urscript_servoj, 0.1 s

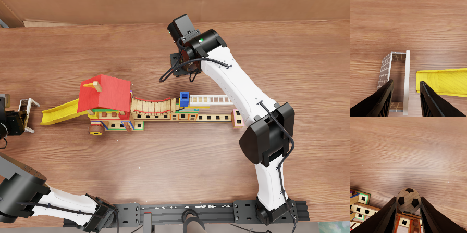R joints 30 126 122 -67 3 20, 451 0 165, 35 14 -93, 20 -98 -7, 29. L joints 56 108 71 -24 37 47, 327 555 101, 71 -2 -70, -2 -100 2, 37. Camera 27 32 872, 34 0 -94, -2 -100 -1
servoj([0.5277, 2.1984, 2.1367, -1.1701, 0.0482, 0.3469]) # right
rq_move(174) # right
servoj([0.9774, 1.8870, 1.2315, -0.4183, 0.6424, 0.8181]) # left
rq_move(150) # left

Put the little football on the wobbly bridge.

servoj([0.6732, 2.2137, 2.3684, -1.4281, 0.0755, 0.5815]) # right
rq_move(255) # right
rq_move(149) # left
